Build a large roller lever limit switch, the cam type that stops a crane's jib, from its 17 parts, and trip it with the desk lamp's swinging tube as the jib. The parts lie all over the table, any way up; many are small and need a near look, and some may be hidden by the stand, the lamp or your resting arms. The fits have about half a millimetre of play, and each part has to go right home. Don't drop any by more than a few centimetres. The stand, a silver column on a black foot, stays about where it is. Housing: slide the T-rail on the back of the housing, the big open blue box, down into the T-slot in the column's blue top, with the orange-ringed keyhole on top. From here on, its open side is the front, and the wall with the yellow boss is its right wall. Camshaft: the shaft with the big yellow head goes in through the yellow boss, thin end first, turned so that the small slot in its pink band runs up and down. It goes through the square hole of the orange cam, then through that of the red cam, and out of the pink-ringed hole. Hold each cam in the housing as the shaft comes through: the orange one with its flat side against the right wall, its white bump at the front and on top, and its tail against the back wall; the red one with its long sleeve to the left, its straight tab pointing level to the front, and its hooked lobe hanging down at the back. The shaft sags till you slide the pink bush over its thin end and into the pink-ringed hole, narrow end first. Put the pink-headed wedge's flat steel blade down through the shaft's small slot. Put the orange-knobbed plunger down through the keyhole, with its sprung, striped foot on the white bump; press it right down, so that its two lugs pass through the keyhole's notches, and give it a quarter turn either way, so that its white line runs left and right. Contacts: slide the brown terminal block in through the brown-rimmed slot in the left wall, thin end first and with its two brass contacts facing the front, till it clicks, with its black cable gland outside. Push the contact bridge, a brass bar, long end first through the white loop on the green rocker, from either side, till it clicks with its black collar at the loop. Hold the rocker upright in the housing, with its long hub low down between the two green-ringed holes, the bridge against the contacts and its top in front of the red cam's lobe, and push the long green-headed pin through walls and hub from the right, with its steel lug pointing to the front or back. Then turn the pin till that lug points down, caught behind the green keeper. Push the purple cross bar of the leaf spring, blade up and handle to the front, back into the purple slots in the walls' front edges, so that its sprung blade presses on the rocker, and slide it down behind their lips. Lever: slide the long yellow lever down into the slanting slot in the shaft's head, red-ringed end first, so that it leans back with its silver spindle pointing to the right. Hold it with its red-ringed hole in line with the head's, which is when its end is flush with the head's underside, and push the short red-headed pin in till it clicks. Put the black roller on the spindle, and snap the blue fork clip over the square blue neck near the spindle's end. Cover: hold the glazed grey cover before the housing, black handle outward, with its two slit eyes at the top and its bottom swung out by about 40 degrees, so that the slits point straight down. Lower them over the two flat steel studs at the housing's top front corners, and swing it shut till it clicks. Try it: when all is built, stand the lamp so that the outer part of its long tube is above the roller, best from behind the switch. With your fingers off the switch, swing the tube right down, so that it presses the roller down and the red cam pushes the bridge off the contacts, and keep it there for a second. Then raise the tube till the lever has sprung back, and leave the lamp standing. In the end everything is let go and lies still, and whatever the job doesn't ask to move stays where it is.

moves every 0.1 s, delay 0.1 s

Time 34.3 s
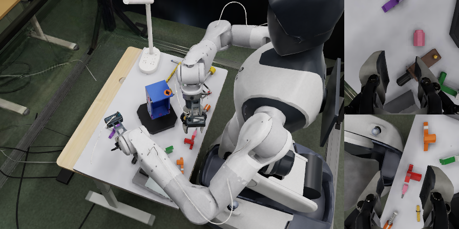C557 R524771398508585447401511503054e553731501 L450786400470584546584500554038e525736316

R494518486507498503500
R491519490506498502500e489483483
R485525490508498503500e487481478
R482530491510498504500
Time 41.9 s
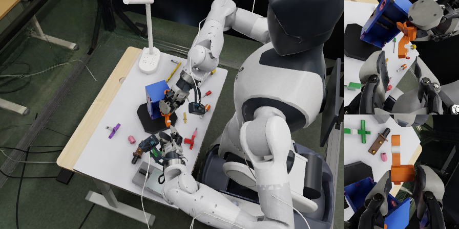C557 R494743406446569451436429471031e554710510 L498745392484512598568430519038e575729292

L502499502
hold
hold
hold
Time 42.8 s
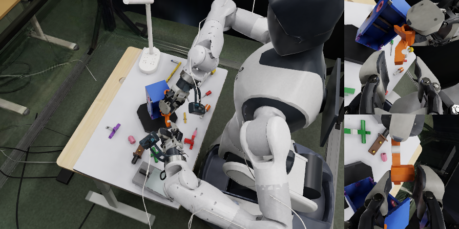C557 R494743406446569451436429471031e554710510 L497746396484511598566427519038e574731293

L499501508
L499500506
L499500505
L499501506
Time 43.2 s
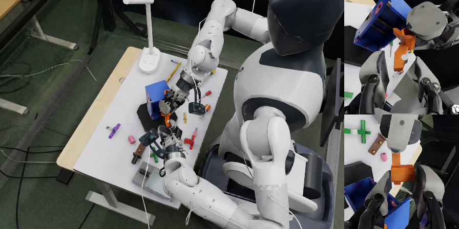C557 R494743406446569451436429471031e554710510 L497746399484511598566427519038e572732293

L500501506
L500500504
L500500503
L499500502
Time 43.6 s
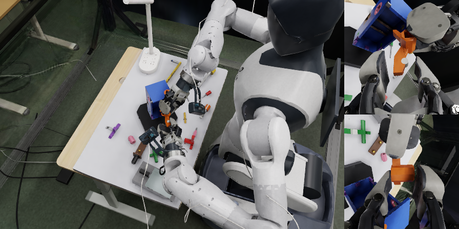C557 R494743406446569451436429471031e554710510 L497746401484511598566427519038e571732293

hold
L500500500500500499462
L500500500500500499462
L500500500500500500474
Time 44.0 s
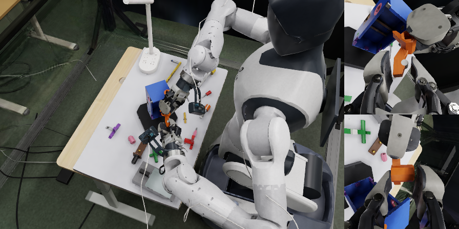C557 R494743406446569451436429471031e554710510 L497746401484511598565427519020e570732293

L500500500500500500481
L500500500500500500481
L500500500500500500481
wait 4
R500500500500500500514
R500500500500500500512
R500500500500500500510
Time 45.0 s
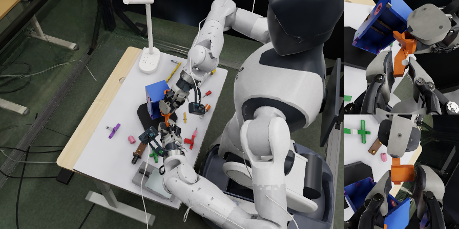C557 R494743406446569451436429471036e554710510 L497746401484511598565427519020e570732293

hold
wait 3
R504495504
R508490507
R513482512
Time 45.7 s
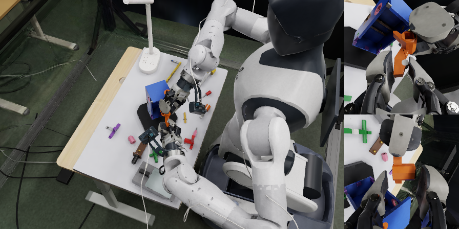C557 R495742407446569451435429471041e555710511 L497746401484511598565427519020e570732293

R516478514
R509485509
R503493503
hold
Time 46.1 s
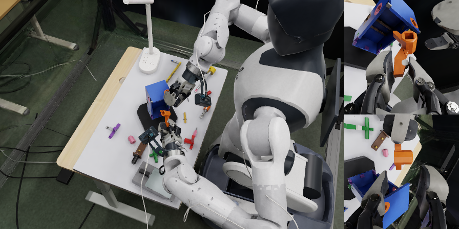C557 R499736410446569451436429471041e558707515 L497746401484511598565427519020e570732293

hold
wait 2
R506503514501504496520
R512507527502509493520
R514507533502511493513
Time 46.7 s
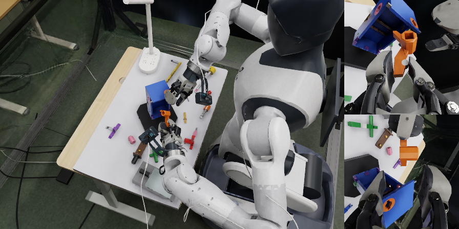C557 R501738414447572454432432473053e559706516 L497746401484511598565427519020e570732293

R510504520501506496500
R509506520502506496500
R513511526502508494500
R515513532502510493500
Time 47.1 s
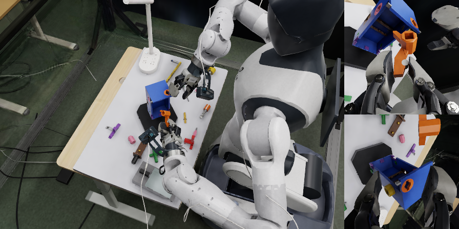C557 R506740424448577462424439480061e564705521 L497746401484511598565427519020e570732293

R511510522501507495500
R510510521502506495500
R513514527502508493500
R514515531502510493500
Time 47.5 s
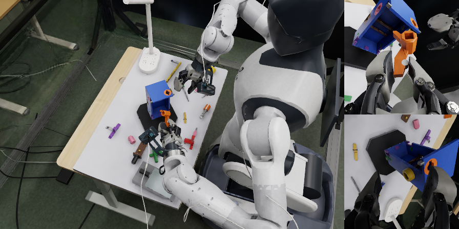C557 R511745435452582469417446487061e569705526 L497746401484511598565427519020e570732293

R510511521502507495500e515490510
R511512521502506495500e516488509
R513514528502508494500
R515517532502510493500
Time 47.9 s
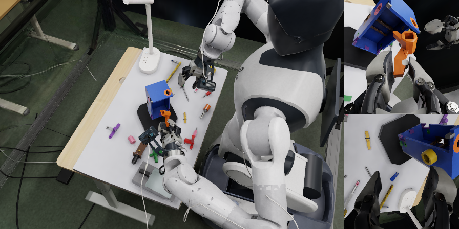C557 R516750445456587477412453495061e575703530 L497746401484511598565427519020e570732293

R510512521501507495500
R511513520501506495500
R514516525502508494500e519493508
R516519530502509493500e521492509
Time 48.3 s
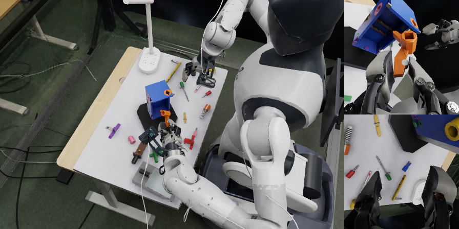C557 R522756456461591484408462505061e583703534 L497746401484511598565427519020e570732293

R510513522502506495500
R511513521502506495500
R514516525502508494500
R516520529502509493500
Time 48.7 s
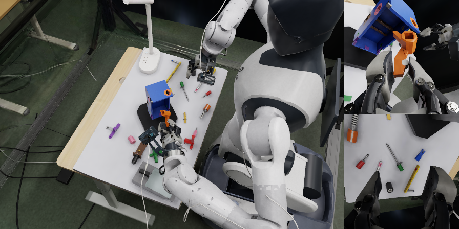C557 R526761466467594490406468513061e590702537 L497746401484511598565427519020e570732293

R511515520501506495500e515495504
R512515520501506495500e515494504
R514516526502508494500
R516520529502509493500
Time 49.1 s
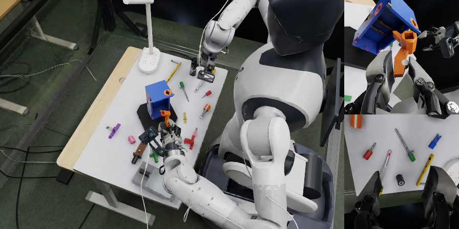C557 R531767474472596494406474521061e596702539 L497746401484511598565427519020e570732293

R511514519501506495500
R511515520501506495500
R514518525501508494500e516500503
R517522529501509493500e518501503
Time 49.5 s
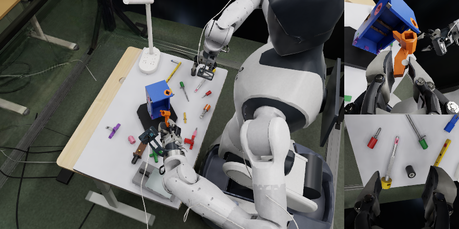C557 R535773483479598499406481529061e602704540 L497746401484511598565427519020e570732293

R511514521501506495500
R511514521501506495500
R513517525502507495500
R516521529502508493500
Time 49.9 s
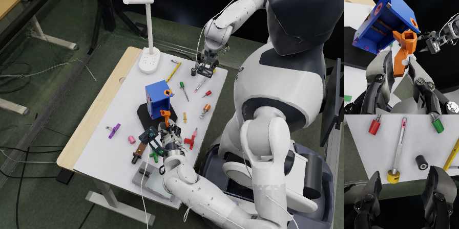C557 R540779492486599502408486538061e608705541 L497746401484511598565427519020e570732293

R512516519501506495500
R512516520501506495500
R515518524501507495500e512501500
R516521528501508494500e512501500
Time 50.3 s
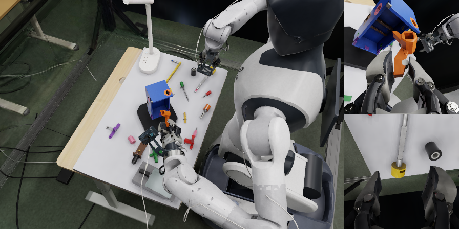C557 R545785501494600505411492545061e612707541 L497746401484511598565427519020e570732293

R511515520501506495500
R509512517501504496500
R509511515501504497500
R510512514501504497500
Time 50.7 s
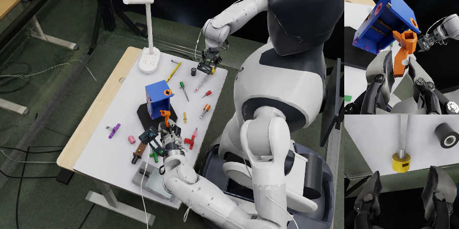C557 R550791510500600507415497552061e616708541 L497746401484511598565427519020e570732293

R508510511501503497500
R507509509500502498500
R506507508500502498500
R505506506e500496500
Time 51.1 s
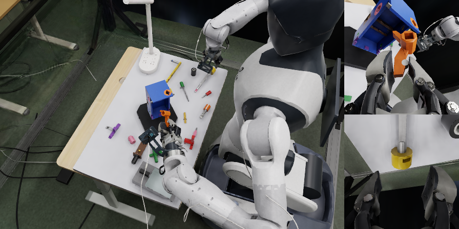C557 R552794514503600508416498555061e618709541 L497746401484511598565427519020e570732293

R504505506500502498500
R503505507
R503505507501502499500
R503504504
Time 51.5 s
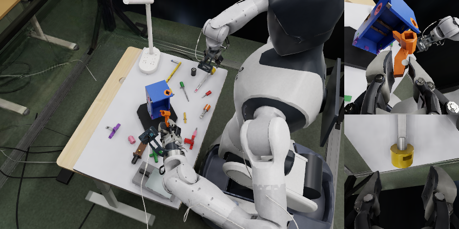C557 R554796516505600508418500557061e618708541 L497746401484511598565427519020e570732293

R502502502
R502502501
R501501501
R501501500
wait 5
R502511500500500500493
R502520500500500500493
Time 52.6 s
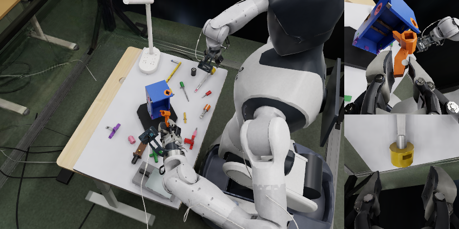C557 R554798517505600508418499557059e618708541 L497746401484511598565427519020e570732293

R503523500499500499495
R503521501
R502516502
R502512501
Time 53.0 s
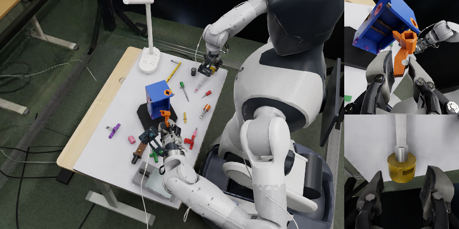C557 R555805517505600507418500557055e616709541 L497746401484511598565427519020e570732293

R501508501
R501506500
R500503500
hold
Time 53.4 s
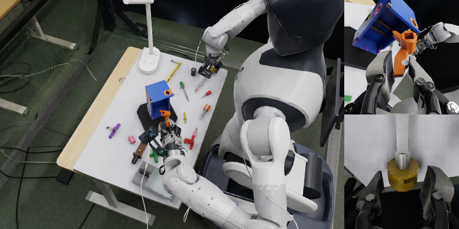C557 R555808517506600507418500557055e615710541 L497746401484511598565427519020e570732293

R500500500500500500460
R500500500500500500460
R500500500500500500460
R500500500500500500460
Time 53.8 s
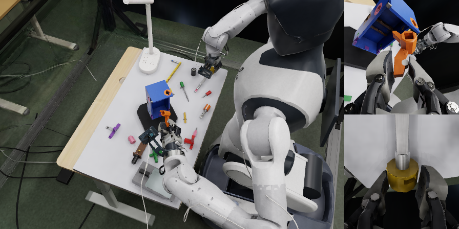C557 R555808517506600507418500557040e615710541 L497746401484511598565427519020e570732293

R500500500500500500460
R500500500500500500460
R500496500
R500492500
R499482500
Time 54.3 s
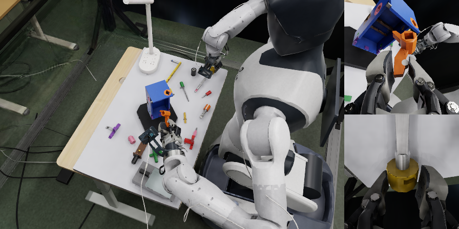C557 R555808517506600507418501558040e615709541 L497746401484511598565427519020e570732293

R497474500
R496481500
R496492500
R499498500
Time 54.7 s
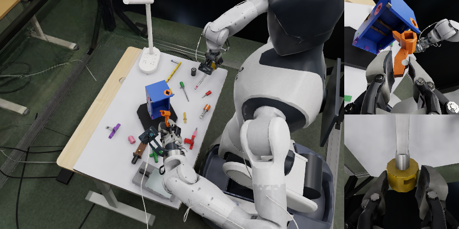C557 R555801517506600507418501558040e618709541 L497746401484511598565427519020e570732293

hold
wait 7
R497491488500503501490 L500502504501501496490
R495482476500507501490 L501505508502502492490
R492477470499507502490 L501507509502503490490
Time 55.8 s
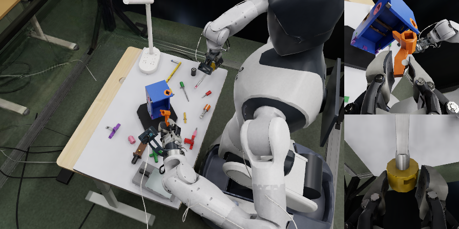C557 R555799514506600507421501561040e617708541 L497746402485510598563424517020e569732293

R494484481500504501490 L500505506502502493490
R494484481500504501490 L499505507502502493490
R494480476500506501490 L500505509502503491490
R492476471499507502490 L500506509502503490490
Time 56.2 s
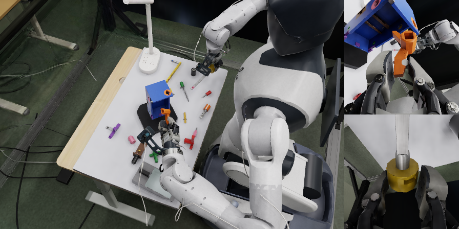C557 R553791505506600505426500568040e613705541 L497748405489508599554417513020e565733294

R494484480500504502490 L500505506502502493490
R494484481500504502490e484480497 L500505507502502493490
R495481475499506501490e480475495 L500505509503503491490
R493477474500507502490 L500506510503503490490
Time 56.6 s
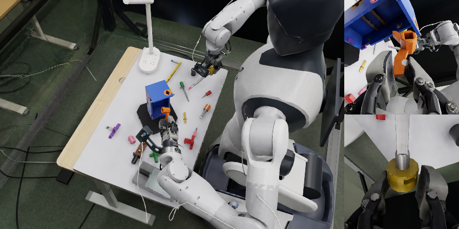C557 R551784495504600503433500574040e607700541 L497750408494506600544411508020e561734295

R495484482501505501490 L499505507502502493490
R494484481500504501490 L500504507502502493490
R494481475500506501490 L500505508503502491490
R492477472500507502490e479472488 L500506510503503489490
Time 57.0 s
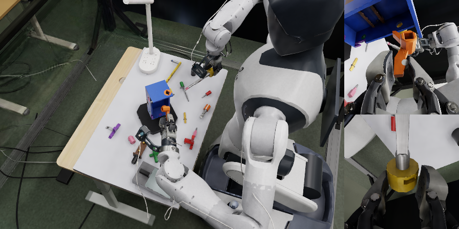C557 R549775484504600502441500581040e599692538 L497752412498503600532405504020e557738298

R494483480500504502490e486473489 L499504507502502493490
R493484483501505502490 L499503507502502493490
R495481477500507501490 L500504508503502491490
R492477472500507502490 L500506510503503490490
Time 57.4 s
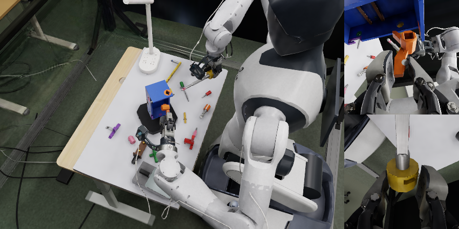C557 R548769476503600502447500585040e593685534 L497754414501501600522402500020e555741300

R492483481500505502490e489480487 L500504508503502493490
R493485483500504502490e491480487 L499503507502501494490
R494486484500505502490 L500504506502502493490
R494486483500504502490 L500504506502502493490
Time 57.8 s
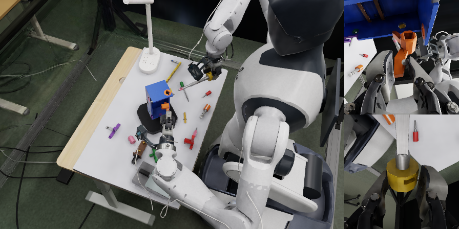C557 R545761466501600501455500589040e587678529 L497756417504497600510401496020e554744304

R494488486500504501490 L500503506502501495490
R495490489500503501490 L500502505502501496490
R496492491500502501490e498486490 L500501504501501496490
R497494492500502501490e499485490 L500501503501501497490
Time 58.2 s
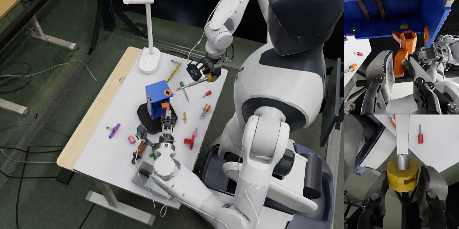C557 R544758462501600500458500591040e584675527 L497757419505495600504400494020e553746306

R496497497
R495499499
R494500499
R495500499
